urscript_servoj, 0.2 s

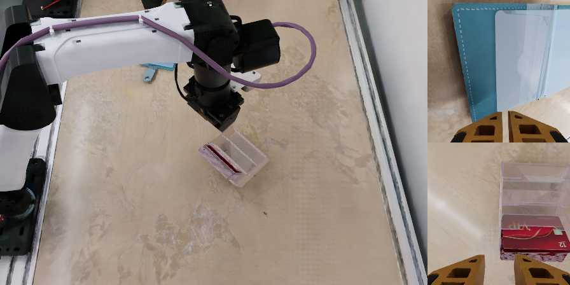R joints 17 122 113 -80 0 -28, 396 -182 136, 3 0 -100, 70 -71 2, 20. L joints -10 98 56 -50 25 3, 255 186 43, -10 -41 -91, -22 -88 42, 0. Camera 382 -537 753, 2 44 -90, 100 -3 1
servoj([0.3036, 2.1208, 1.9799, -1.4035, 0.0018, -0.4851]) # right
rq_move(199) # right
servoj([-0.1810, 1.7066, 0.9763, -0.8657, 0.4441, 0.0514]) # left
rq_move(255) # left

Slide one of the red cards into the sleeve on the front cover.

servoj([0.2667, 2.0956, 1.9299, -1.4077, 0.0019, -0.5310]) # right
rq_move(201) # right
servoj([-0.1836, 1.7146, 0.9692, -0.8513, 0.4398, 0.0481]) # left
